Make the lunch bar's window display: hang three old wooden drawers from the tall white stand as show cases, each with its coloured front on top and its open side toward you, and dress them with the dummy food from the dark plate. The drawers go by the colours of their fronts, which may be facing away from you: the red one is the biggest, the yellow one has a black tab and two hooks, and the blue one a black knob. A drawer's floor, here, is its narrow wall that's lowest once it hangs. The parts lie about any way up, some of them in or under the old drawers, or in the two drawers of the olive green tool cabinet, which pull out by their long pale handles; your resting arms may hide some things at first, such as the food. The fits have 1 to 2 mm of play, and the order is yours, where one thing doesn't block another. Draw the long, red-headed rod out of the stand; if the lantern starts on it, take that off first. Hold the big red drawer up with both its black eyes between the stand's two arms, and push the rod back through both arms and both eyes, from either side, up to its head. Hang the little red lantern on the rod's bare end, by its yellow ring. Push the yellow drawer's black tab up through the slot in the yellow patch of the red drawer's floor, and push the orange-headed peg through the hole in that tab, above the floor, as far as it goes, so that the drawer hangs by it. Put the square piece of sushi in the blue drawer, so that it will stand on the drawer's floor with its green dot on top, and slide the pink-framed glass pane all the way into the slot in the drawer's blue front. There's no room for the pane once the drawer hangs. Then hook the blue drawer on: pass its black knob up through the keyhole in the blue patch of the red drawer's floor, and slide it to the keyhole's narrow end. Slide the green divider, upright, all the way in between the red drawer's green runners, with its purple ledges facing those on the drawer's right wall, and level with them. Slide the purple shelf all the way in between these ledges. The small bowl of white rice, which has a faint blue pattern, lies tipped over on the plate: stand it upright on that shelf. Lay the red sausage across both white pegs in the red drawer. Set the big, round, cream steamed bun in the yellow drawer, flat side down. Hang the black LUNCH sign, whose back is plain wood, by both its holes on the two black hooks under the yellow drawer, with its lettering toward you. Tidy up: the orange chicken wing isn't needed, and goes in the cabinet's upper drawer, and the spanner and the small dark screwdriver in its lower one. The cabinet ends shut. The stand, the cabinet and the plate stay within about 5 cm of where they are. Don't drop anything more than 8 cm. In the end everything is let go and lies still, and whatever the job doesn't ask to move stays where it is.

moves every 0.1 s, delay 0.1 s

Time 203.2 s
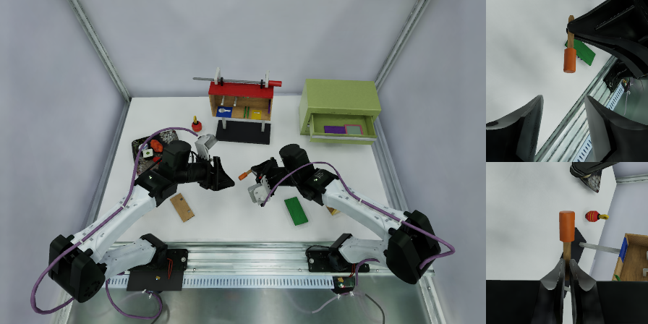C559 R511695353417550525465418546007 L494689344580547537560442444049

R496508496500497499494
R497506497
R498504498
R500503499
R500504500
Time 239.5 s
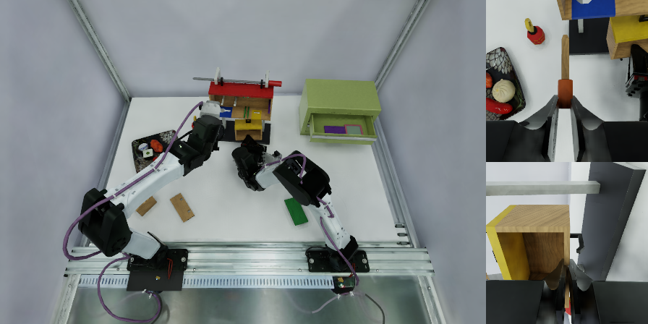C559 R510721411524517596501598482005 L476688387500550587599514492014

R510479511518511521496 L544504505501498495490
R510480509515510517496 L543503506501497494490
R510483506511509512496 L542502506501496494490
R510487504509508509496 L543501507501497494490
R509488504507507507496 L531501505501497496490
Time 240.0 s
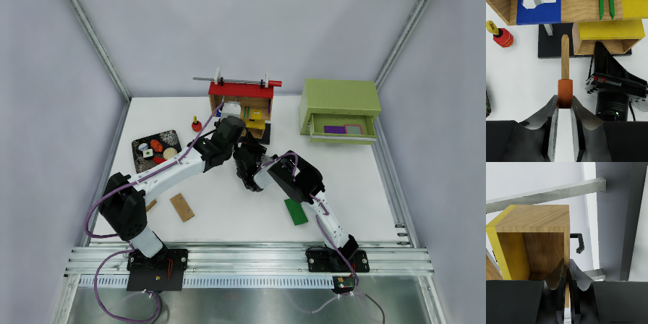C559 R510720414527510596483598494005 L494691390504551586599509490014

R509490503506507506496 L527503503500497497490
R509491503505506504496 L522503502500497498490
R509490502505506504496 L524501503500497498490
R509490503505506503496 L522503501
R509491502504506503496 L517504500
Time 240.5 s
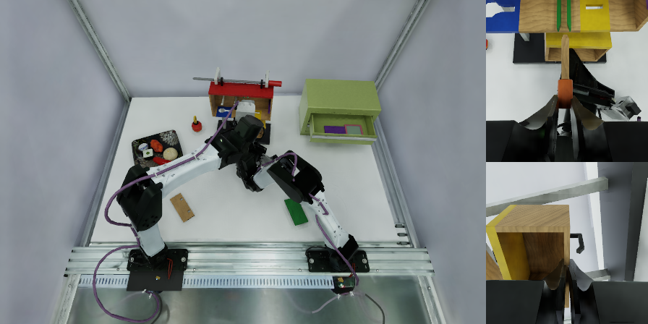C559 R510719414527509596480598496005 L506692392507550586599503490014

R507492502504505502496 L511504500500498500490
R505495501503504502496 L508503500
R503497500 L507502500
L508500501
L509501500
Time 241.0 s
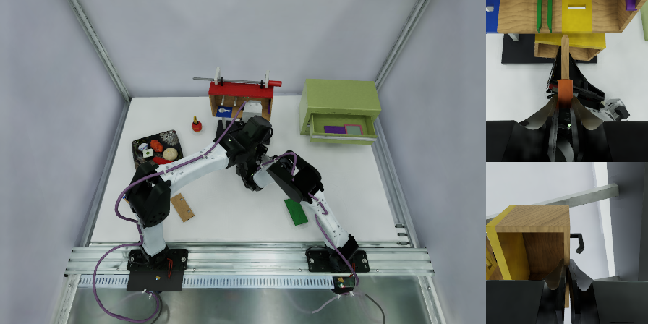C559 R513717415533506594477597502005 L511693392507550586600502491014

L508502499
R498502500 L506502499499499501490
R498502500 L503502499
R498501500 L500502499
R498502500 L499502498
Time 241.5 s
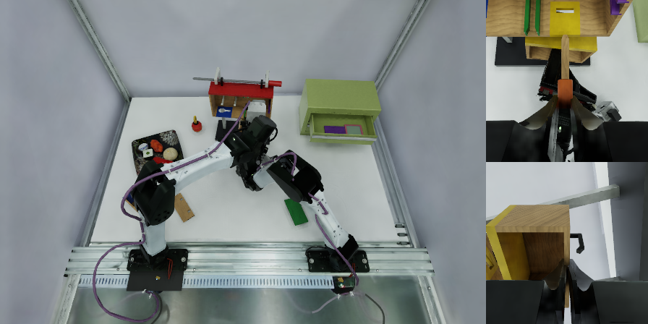C559 R513717415533506594477597502005 L514693393508550586600501491014

R499501500 L499502498
L499502498
R499501500 L499502498
L499502498
L499502499
R499501500
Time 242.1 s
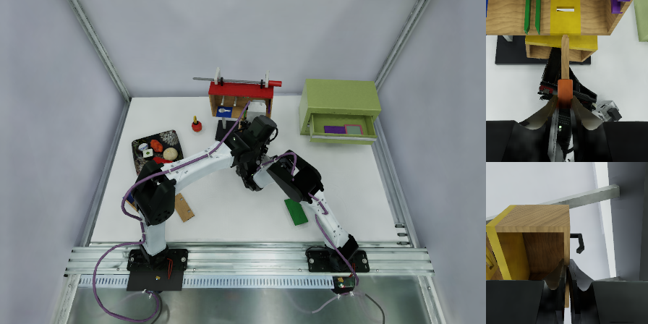C559 R513717415533506594477597502005 L514693392507550586600501491014

R499501500
hold
hold
hold
hold
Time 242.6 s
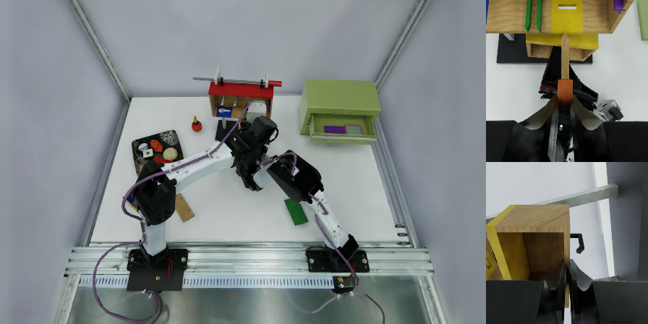C559 R512717415532506594477597502005 L514693392506551586600502492014

hold
R499499499
R498499498
R498497498
R500496498
R502494499
R502493499
R502491498
R501489498
R501486498
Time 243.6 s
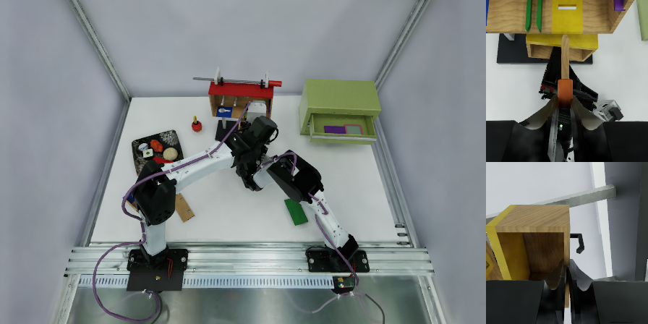C559 R512718415532507594478598501005 L514693392506551586600502492014

R501484498
R500482498
R500480498
R499479498503501501496
R498477499503501501496
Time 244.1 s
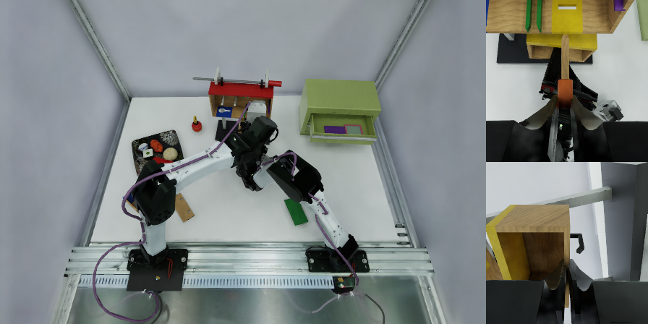C559 R512718415532508594480598499005 L514693392506551586600502492014

R500477500503501498496
R503476500503501496496
R505475500503501493496
R507475499503501492496
R509476498503501491496
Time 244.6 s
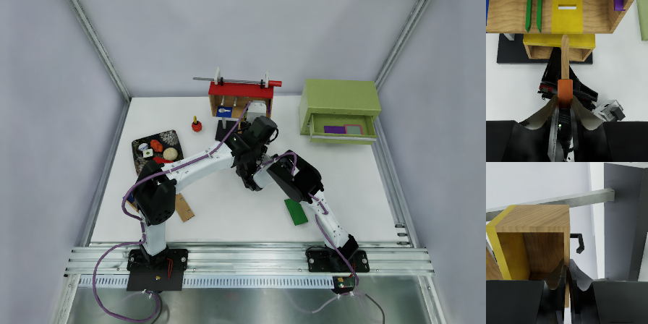C559 R512718415532506594487599498005 L514693392506551586600502492014

R511478497503501490496
R513480497503501490496
R513480498503501491496
R511480498503501494496
R508480498502500497496
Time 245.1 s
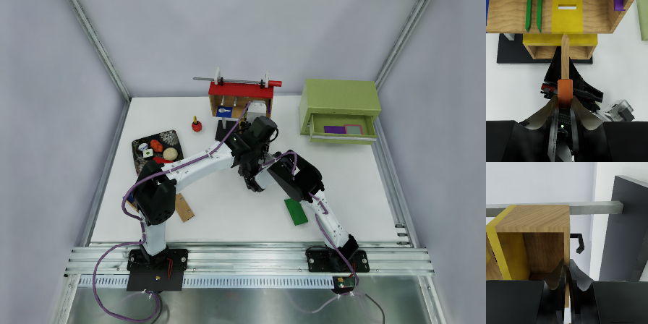C559 R514716415533502594500600498005 L514693392506551586600502492014

R506481498
R504481498
R504480498503500501496
R504482498503500501496
R504483498503500502496
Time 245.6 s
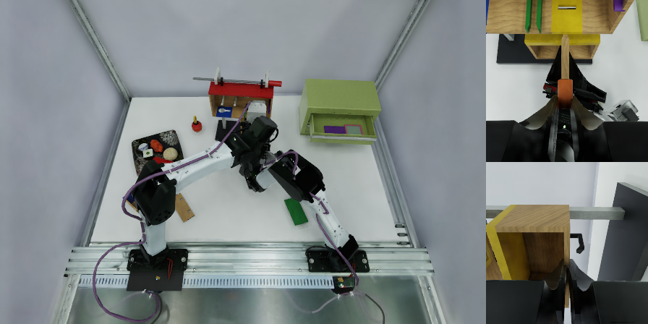C559 R515716414534502594503600497005 L514693392506550586600502492014

R504482498503500502496
R503483499503500502496
R502486500503500502496
R500493500
R500493500502500503496
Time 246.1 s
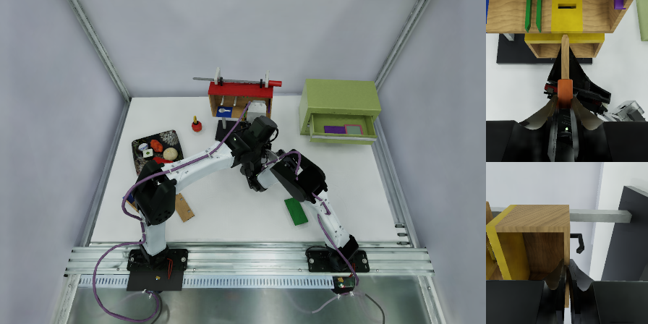C559 R516713414533501594504600498005 L514693392506550586600502492014

R500493500502500503496
R500493500502500503496
R499494500502500503496
R499494500502500503496
R499494500502500503496
R499494500502500502496
R499495500502500502496
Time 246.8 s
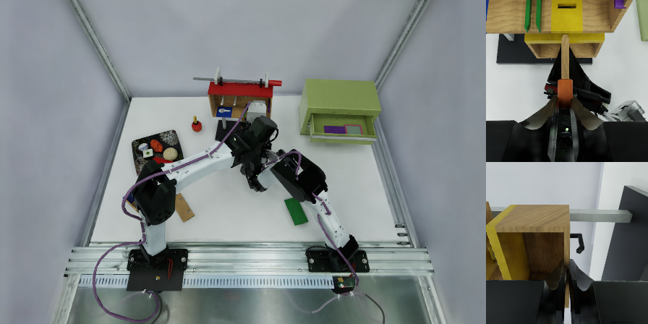C559 R516713414533501594504600498005 L514693392506550586600502492014

R499495500
R499495500
R499495500
R499495500
R499495500
R499495500
R499495500
R499496500
R500496501
R500496501
R499497500
R498498499
R498501499
R499504499
R500508499
R500512499502501502496
R500512499502501502496
R497514499502501508496
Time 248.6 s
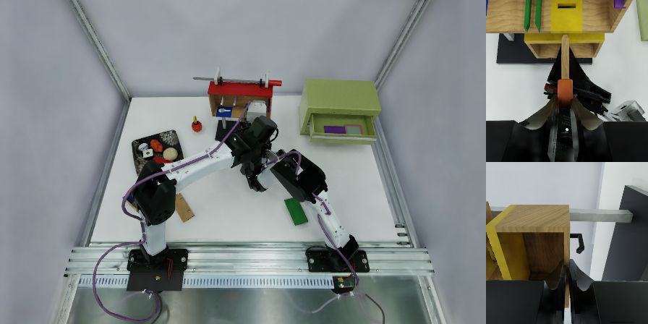C559 R516713414533500594504600498005 L514693392506550586600502492014

R495515500501501512496
R496515500501502512496
R495515502500502515496
R495514503500502516496
R496514503499503513496
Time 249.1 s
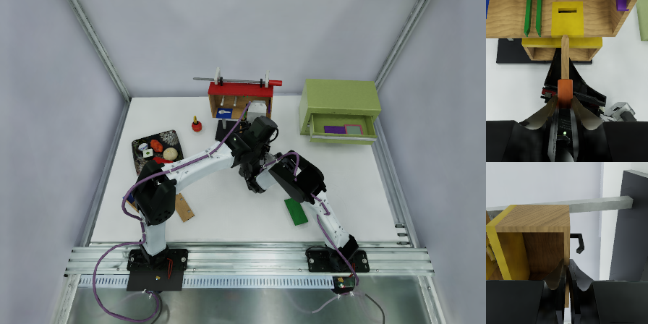C559 R514713413531502595491600501005 L514693392506550586600502491014

R498512503499503509496
R499511503498503506496
R501511503498503502496
R501511503497503500496
R502511502497503499496
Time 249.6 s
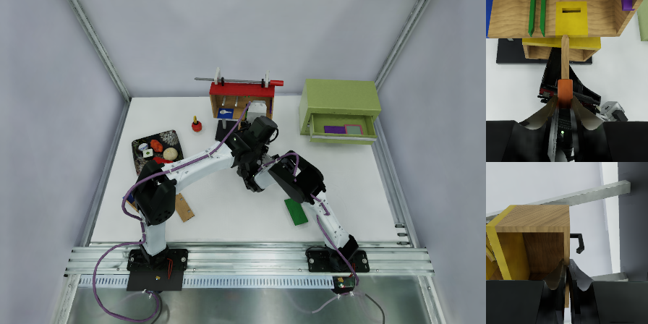C559 R513713413531504595478597503005 L514693392506550586600502491014

R501511502497503498496
R502511502497503498496
R502511502496503497496
R502511502497503497496
R502511501497502497496
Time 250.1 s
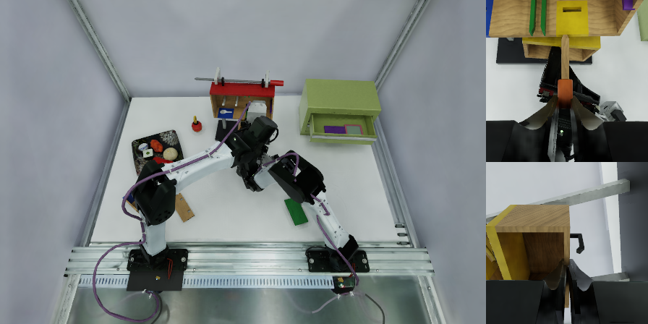C559 R512713413531504595477597503005 L514693392506550586600502491014

R502510500497501497496
R502510500498501497496
R501510500498501497496
R501510499498501497496
R502510499498500497496
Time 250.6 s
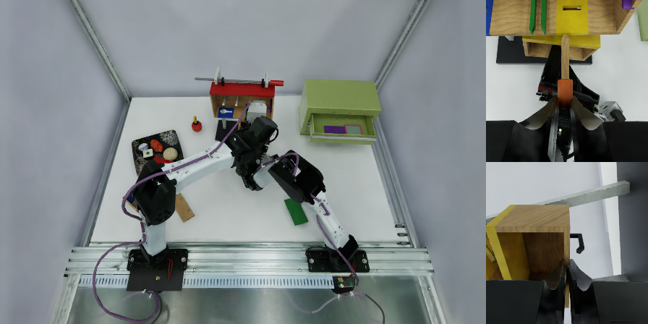C559 R512713414533505594477597503005 L514693392506550586600502491014

R502509499498500497496
R501509499498499497496
R500509499498499498496
R500508499498499498496
R500508499497499497496
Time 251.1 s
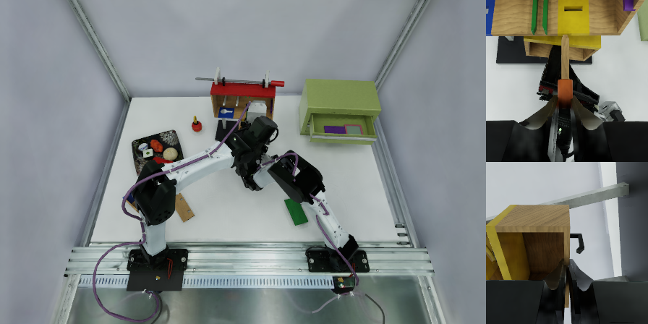C559 R513714414534504594477597504005 L514693392506550586600502491014

R500508499497499497496
R500508499498499497496
R500507499498499498496
R500507499498499498496
R500506499498499498496
R500506499498499498496
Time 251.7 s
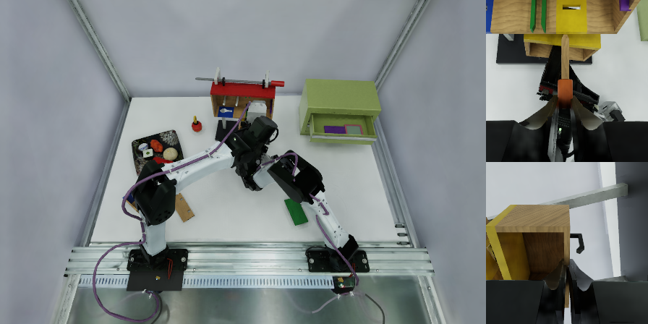C559 R513714414534504594477597504005 L514693392506550586600502491014

R500506499498499498496
R499505499
R499503499
R499502500
R500502500
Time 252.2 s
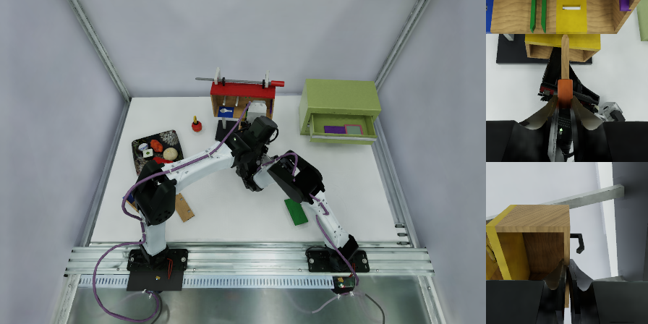C559 R513715414533505594478597503005 L514693392506550586600502491014

hold
hold
hold
hold
hold
